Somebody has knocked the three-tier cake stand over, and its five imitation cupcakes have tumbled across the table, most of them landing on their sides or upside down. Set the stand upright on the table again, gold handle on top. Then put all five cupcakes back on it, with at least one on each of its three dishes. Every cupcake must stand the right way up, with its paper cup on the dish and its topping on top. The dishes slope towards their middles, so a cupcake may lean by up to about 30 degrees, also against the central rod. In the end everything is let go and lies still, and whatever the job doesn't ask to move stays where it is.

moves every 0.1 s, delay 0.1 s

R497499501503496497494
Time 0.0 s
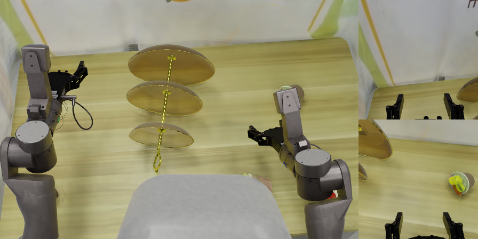C558 R552735392482561577597501523070e578724267 L433700413505527596600499495071e433724280

R493498503507493495494
R491500503509490492490
R489502502509488491493
R489502502509487490489
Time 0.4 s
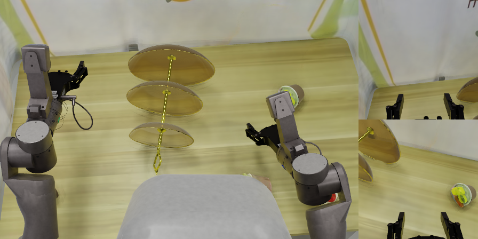C558 R548733394476552582593488535060e585722266 L433700413505527596600499495071e433724280

R490502502510487490492
R490502502510487490489
R490504501510487490493
R489503501510487491500
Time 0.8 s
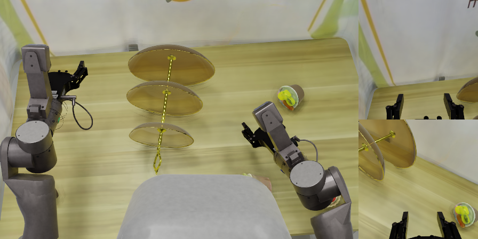C558 R544732395467542584583470547047e594718265 L433700413505527596600499495071e433724280

R490504500509488490500
R490503501510488490500
R489502501510487490500
R490503501510488490500
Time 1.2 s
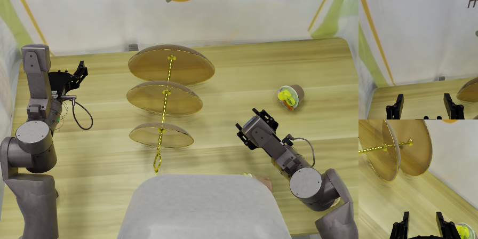C558 R539733395457534583568452555047e601715267 L433700413505527596600499495071e433724280

R490501501511488490500
R490502500510488491500
R491501501510488490500
R491501501510488490500
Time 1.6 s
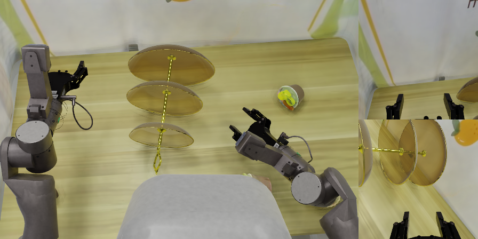C558 R534732395447528580551435556047e606712270 L433700413505527596600499495071e433724280

R490500501511487490500
R491500501511488490500
R491500501510488490500
R491499501510488490500
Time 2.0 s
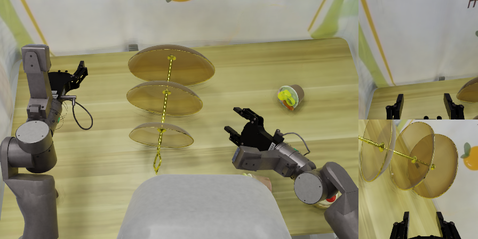C558 R530732395436523573531421552047e609709275 L433700413505527596600499495071e433724280

R491499502511488490500
R491499502511488490500
R491499502510488490500
R492497502510488490500
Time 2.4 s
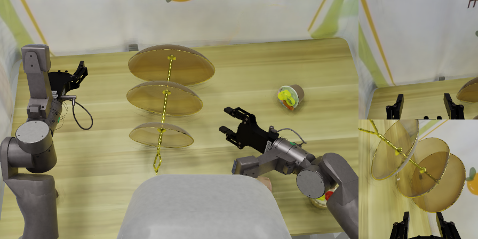C558 R525732394427522564510410543047e611707281 L433700413505527596600499495071e433724280

R491496503511488490500
R491496503511488491500
R491497503510488491500
R491497504510488490500
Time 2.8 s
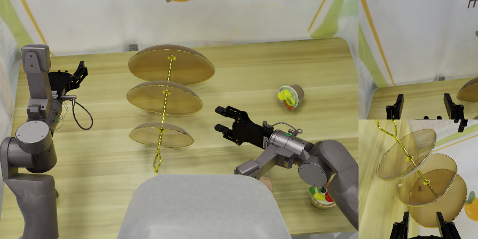C558 R521731394419524554491405529047e611706288 L433700413505527596600499495071e433724280

R491495504511488490500
R490494504511488491500
R489495504510487491500
R490495504509488491500
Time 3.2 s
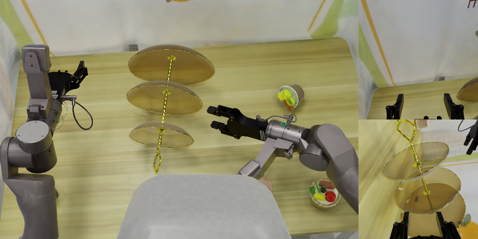C558 R517731394414528542474404511047e610705296 L433700413505527596600499495071e433724280

R492494505508491493500
R492495504507493495500
R492497503506493495500
R492497502506492495500
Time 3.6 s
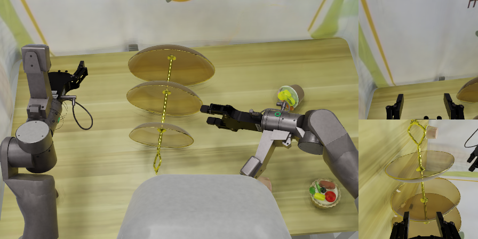C558 R514729395412533534464407498047e608703302 L433700413505527596600499495071e433724280

R493496503506492495500
R495496503505495496500
R497497502503498498500
R498499500
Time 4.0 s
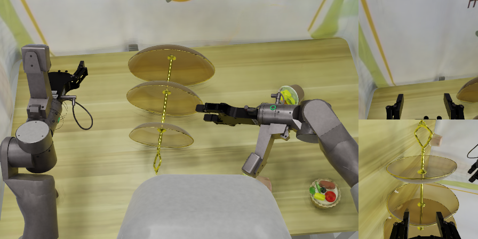C558 R513729396412535530460409489047e606702306 L433700413505527596600499495071e433724280

hold
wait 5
R490503503
R480507505
R471511509
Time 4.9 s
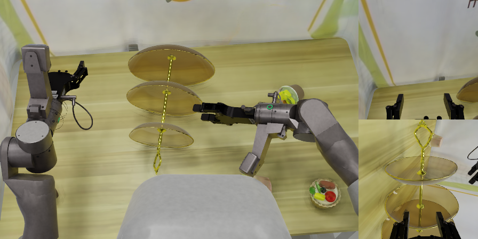C558 R508730397411535530460409488047e603704308 L433700413505527596600499495071e433724280

R468512511
R478508508
R480508508
R476511511
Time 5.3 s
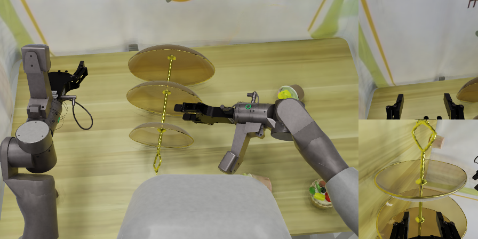C558 R499733400411536530460409488047e596706312 L433700413505527596600499495071e433724280

R473510509
R478508509
R485506508
R489505505
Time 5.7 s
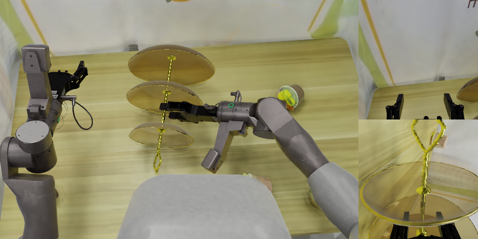C558 R489737403411535530460409488047e589707316 L433700413505527596600499495071e433724280

R494504504
R496503503
R499502502500501500460
R500501501500501500460
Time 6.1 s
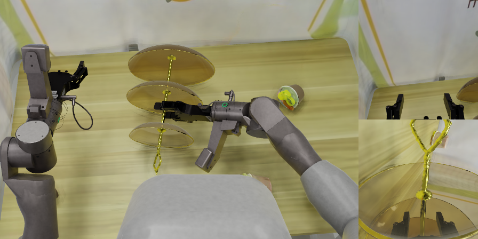C558 R487738404411535530460409488034e587707317 L433700413505527596600499495071e433724280

R501501501500500500466
R501501501500500500486
R501499501500501500493
R501499501500501500493
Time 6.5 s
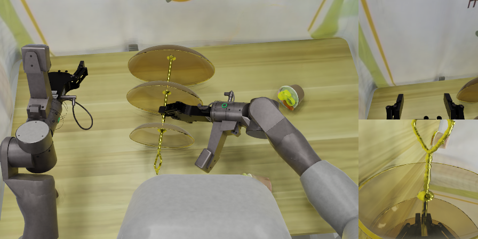C558 R487738404411536530459409488009e587707317 L433700413505527596600499495071e433724280

R501499501500500500493
R501491502
R501484502
R501470502
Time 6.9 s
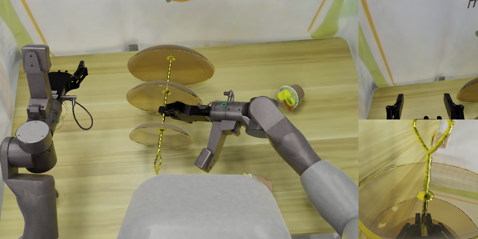C558 R487737403412537529458410489009e587707317 L433700413505527596600499495071e433724280

R501459503
R501468504
R501484503
R501496502
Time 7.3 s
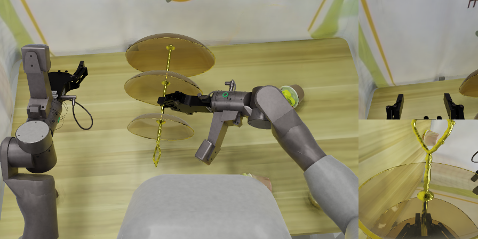C558 R487728403412537529459410489009e588706318 L433700413505527596600499495071e433724280

R501496502
R501496502
R501496502
R501496502
R501496502
R501496502
R500497501
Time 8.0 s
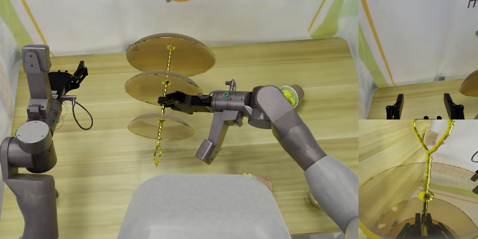C558 R487727404412536530459409488009e588706318 L433700413505527596600499495071e433724280

R500498501
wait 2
R504493504495502503493
R508487508490504505493
R513483512486506507493
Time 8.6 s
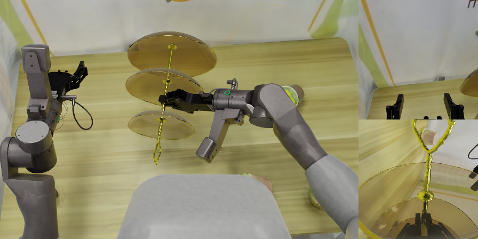C558 R489725405411535529462408497009e588706318 L433700413505527596600499495071e433724280

R513481513484506508493
R514482513484506509493
R514482514484506509493
R513484513484506508493
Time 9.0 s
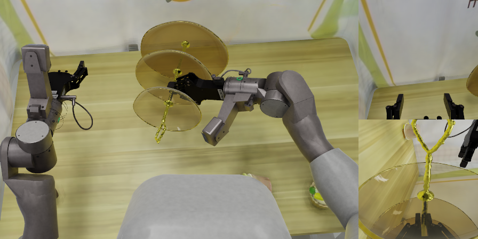C558 R494718409409531529475406522009e588704320 L433700413505527596600499495071e433724280

R514484513484506508493
R513485512484506509493
R513487512484506509493
R511489510484506508493
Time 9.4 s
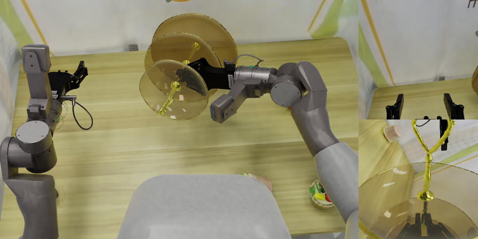C558 R498712414408527529489412546008e589703321 L433700413505527596600499495071e433724280

R511489510484506508493
R510490509484505508493
R509492509484505509493
R507493508483505509493
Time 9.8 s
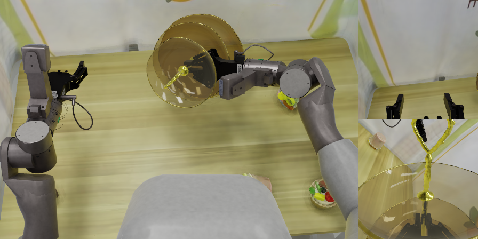C558 R503708418408524531503425566008e588702322 L433700413505527596600499495071e433724280

R506495506483505509493
R506495506484505509493
R506497506483504509493
R505499505483504508493
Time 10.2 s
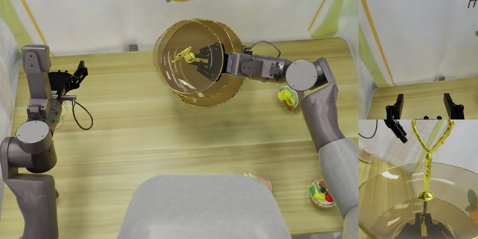C558 R506707421408521532517446582009e587702322 L433700413505527596600499495071e433724280

R505499506483505508493
R505498505483504509493
R505501504483504509493
R505501505483504508493
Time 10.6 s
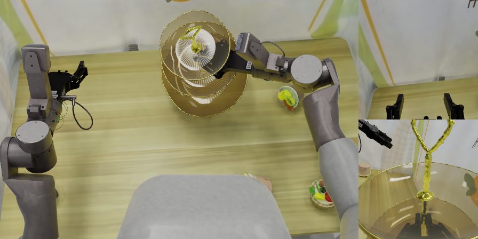C558 R508706424408519534528470591009e586703323 L433700413505527596600499495071e433724280

R505502504483504508493
R505504505483504508493
R505507505483504509493
R503510502489503506493
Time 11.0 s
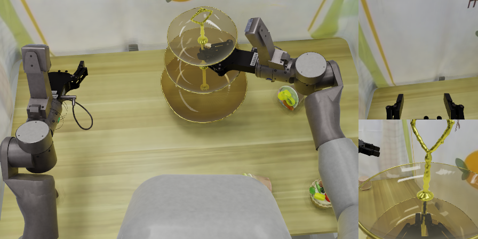C558 R511708427408518536536498593009e585703323 L433700413505527596600499495071e433724280

R500510500495501503493e502501499
R499510499e502499500
R500509499498500500493
R501507499
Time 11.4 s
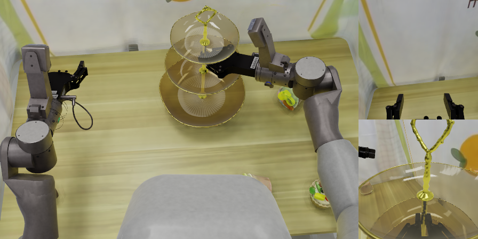C558 R511712427409517537538503592009e584704323 L433700413505527596600499495071e433724280

R500507498499500501493
R500508499498499502493
R499506499
R498501499
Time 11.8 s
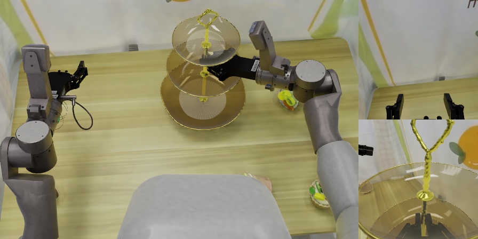C558 R512715427409517537538506592009e584704322 L433700413505527596600499495071e433724280

R497498498
R497498498
R497498498
R497498498
R497498498
R498499499
hold
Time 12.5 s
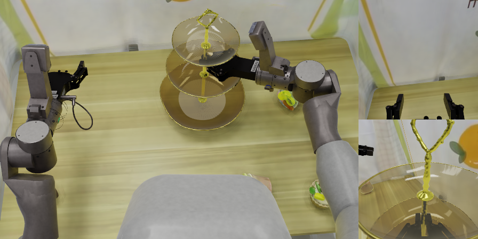C558 R512715427408517536538506592009e584704323 L433700413505527596600499495071e433724280

hold
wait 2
R500503499
R500505499
R500508500
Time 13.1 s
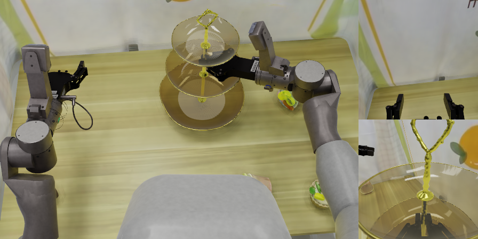C558 R512715427408516536538506593009e584704323 L433700413505527596600499495071e433724280

R500509500
R500508500
R500507500
R500507499
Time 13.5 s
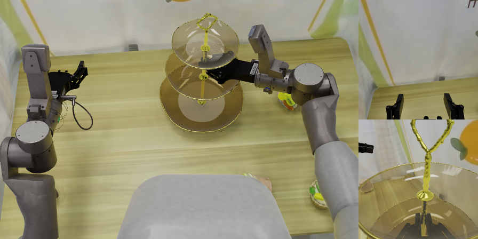C558 R511718427408516536538506593009e583704323 L433700413505527596600499495071e433724280

R500508499
R500506499
R500505500
R501504500
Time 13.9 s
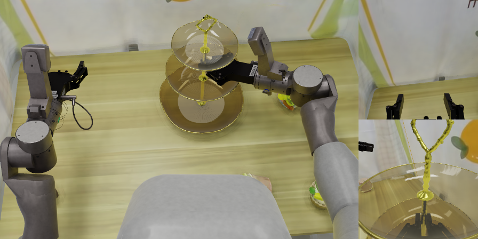C558 R511719427408516536537506593009e583704323 L433700413505527596600499495071e433724280

R501504499
R501504499
R501504499
R501504499
R501504499
R501504499
R501504500
R501504500
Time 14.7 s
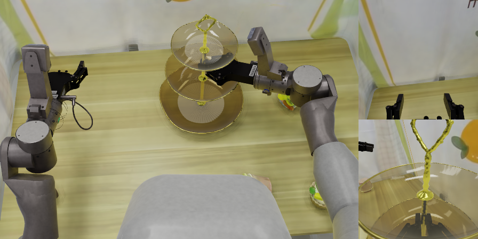C558 R511719427408516536537506593009e583704323 L433700413505527596600499495071e433724280

R501504500
R501504500
R501504500
R500500500
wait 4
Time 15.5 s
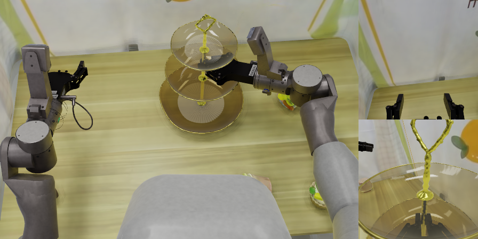C558 R511719427408516536537506593009e583704323 L433700413505527596600499495071e433724280

R501500500501500500535
R501500500501500500535
R502500499500500500540
R503499499500500500522
R508497497500500501525
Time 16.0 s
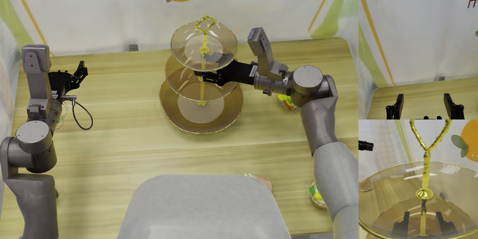C558 R512719427408517536537506593053e584705322 L433700413505527596600499495071e433724280

R512496495501500501517
R523495491501500500510
R531493488
R524495492
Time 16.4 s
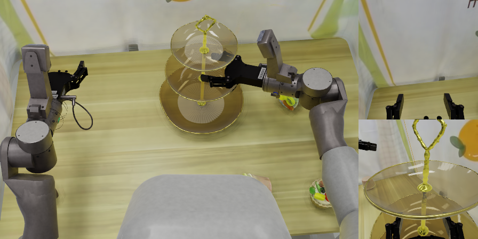C558 R520717423408516536537506593070e588705319 L433700413505527596600499495071e433724280

R517497494
R515496493e515496494
R523489492e522494491
R527485490
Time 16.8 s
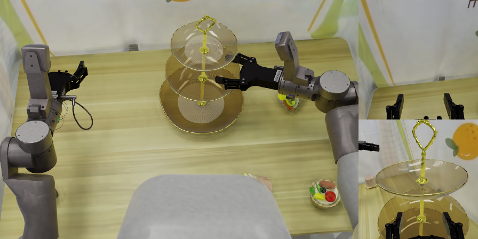C558 R527715421408516536537506593070e594704316 L433700413505527596600499495071e433724280

R523480490
R519478492
R510485496
R504494499
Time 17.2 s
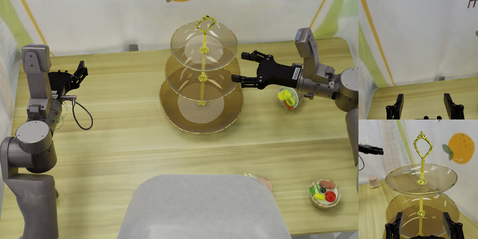C558 R535708418408516536537505593070e600703313 L433700413505527596600499495071e433724280

hold
R500498500
R500498500
R500498500
R500498500
R500498500
R500498500
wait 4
R510496493498503497500
R519493485497506495500
R527492479496508493500
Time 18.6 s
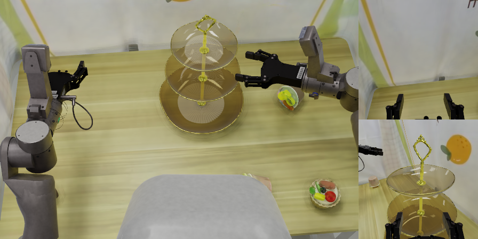C558 R538706415410519540541506591070e605702309 L433700413505527596600499495071e433724280

R527494476495508492500
R525494478496507492500
R525495477497507493500
R526495476496508493500
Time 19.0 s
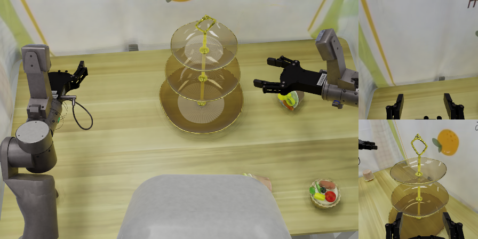C558 R549703407418530548552507585070e615698296 L433700413505527596600499495071e433724280

R527496475496508492500
R527496475496508492500
R528498474496508493500
R524499478497507494500
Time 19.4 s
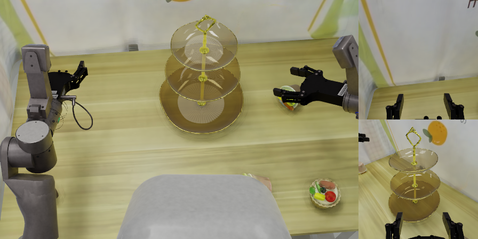C558 R560700398427541555562505578070e622694284 L433700413505527596600499495071e433724280

R524502477497507495500
R525502475497507495500
R522502479497506496500
R521504479497505496500
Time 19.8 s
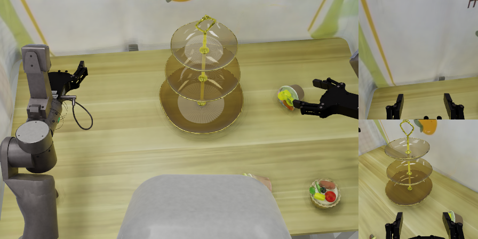C558 R569699389436547560569503572070e624692273 L433700413505527596600499495071e433724280

R524506476498506496500
R525506475498507496500
R524510474498507497500
R523512473499506498500
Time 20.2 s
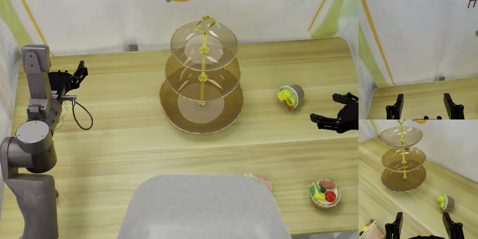C558 R579701380444552564575500566070e621694262 L433700413505527596600499495071e433724280

R523515472498506498500
R521518472498507499500
R519520473499506499500
R517522473500506499500
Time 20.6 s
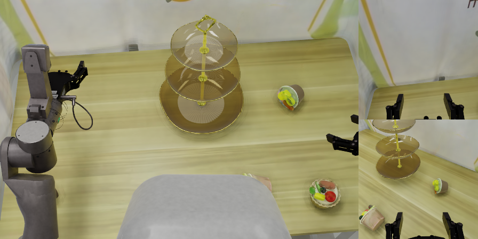C558 R587707370450554568580498560070e614697249 L433700413505527596600499495071e433724280

R514525474500506500500
R511528474499505501500
R510529475499505501500
R507531476500505501500
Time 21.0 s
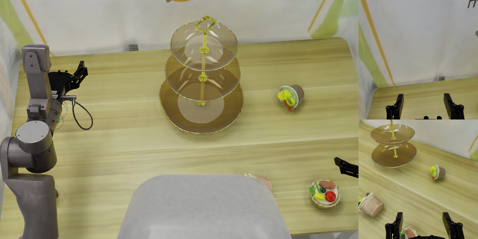C558 R592716360455554571584498555070e605698236 L433700413505527596600499495071e433724280

R504533477500504502500
R502534478500504502500
R502535479500504502500
R500535480500504503500
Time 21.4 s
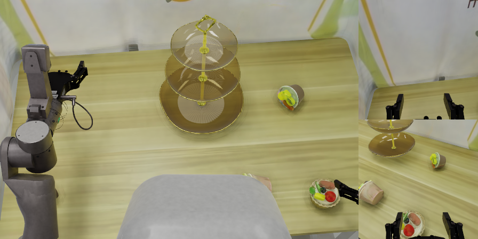C558 R593728352458552574586497551070e595698227 L433700413505527596600499495071e433724280

R500533482500504503500
R500523488499503502500
R499519491
R499517492500502501500
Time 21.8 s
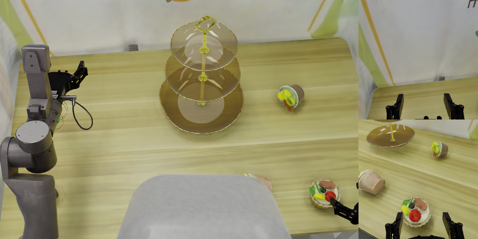C558 R593738348459551576587499548070e588698223 L433700413505527596600499495071e433724280

R499518491
R499516492500502502500
R500513494
R500511495e498497497
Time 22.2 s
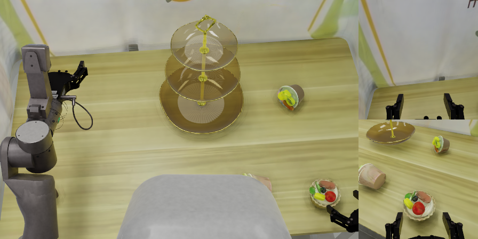C558 R592743345459549577588500547070e585698222 L433700413505527596600499495071e433724280

R500509496
R499509495
R500509495500501501500
R500509495
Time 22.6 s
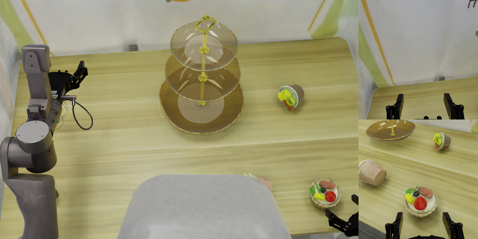C558 R592746344459549577588500547070e585698221 L433700413505527596600499495071e433724280

R500507497
R500504499
R501502499
R501502499
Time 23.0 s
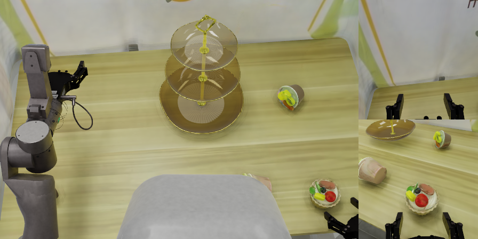C558 R592747343459549577589501546070e584698221 L433700413505527596600499495071e433724280

R501502499
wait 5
R497505507
R494509514
R490511519
R490512521
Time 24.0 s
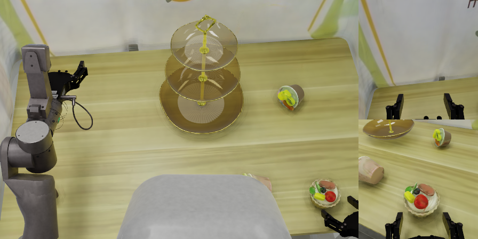C558 R590751347460549577589501545070e584701224 L433700413505527596600499495071e433724280

R490511521
R490509519
R492507515
R494505511
